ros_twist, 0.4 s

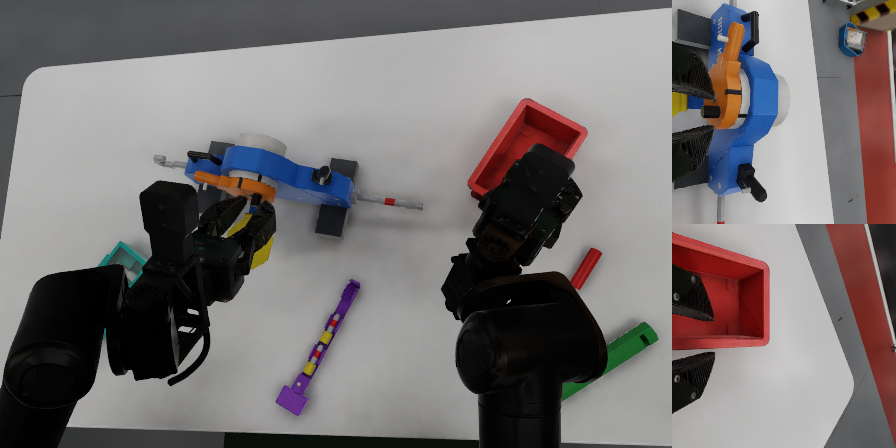R 573 -317 52, 65 -39 -65, -53 -85 -1, 31. L 513 66 120, 70 -11 -71, -15 -99 1, 26. Camera 308 -204 862, 23 20 -95, 5 -98 -20

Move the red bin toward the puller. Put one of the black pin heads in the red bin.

right_twist: {linear: {x: 0.001, y: -0.006, z: -0.001}, angular: {x: 0.00, y: -0.01, z: -0.02}}
right_gripper: {position: 0.000}
left_twist: {linear: {x: 0.000, y: 0.001, z: -0.004}, angular: {x: 0.01, y: 0.00, z: -0.02}}
left_gripper: {position: 0.000}
